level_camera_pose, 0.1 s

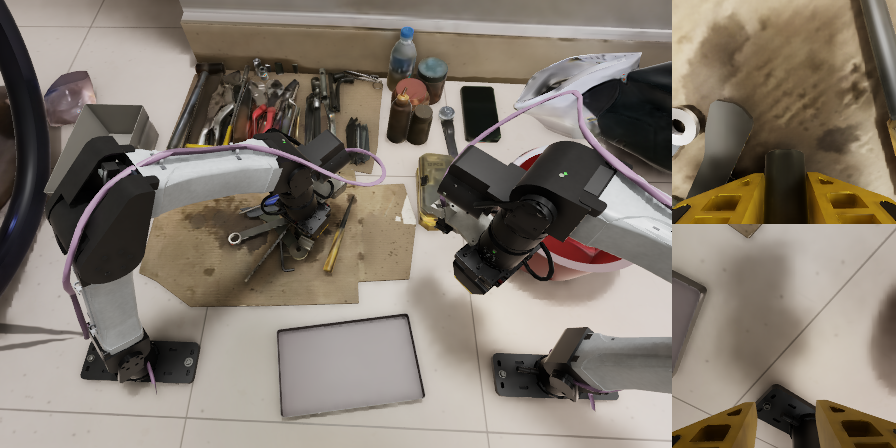R 206 558 202, 0 100 0, 79 0 62, 30. L -68 691 357, 8 99 10, 78 0 -63, 20. Camera 722, -2 89 46, 100 2 0
R551640301500600500579500562030 L483673339508599510578500437020

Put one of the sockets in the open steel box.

R551640301500600500579500562031 L483665340508599510578500437000
